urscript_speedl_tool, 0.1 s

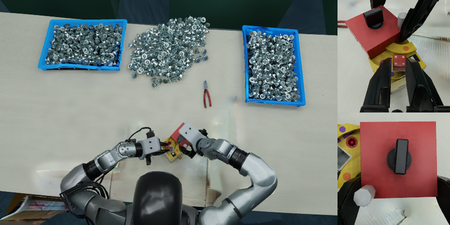R 84 1047 234, -36 86 35, 69 -1 72, 72. L 0 1031 203, 86 48 16, 16 4 -99, 14. Camera 1158, 1 95 31, 100 -1 0

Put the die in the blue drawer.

speedl(in_tool([0.000, 0.000, 0.000, 0.00, 0.00, 0.00]), a=5) # right
rq_move(157) # right
speedl(in_tool([0.008, 0.005, 0.017, -0.05, 0.04, 0.03]), a=5) # left
rq_move(255) # left
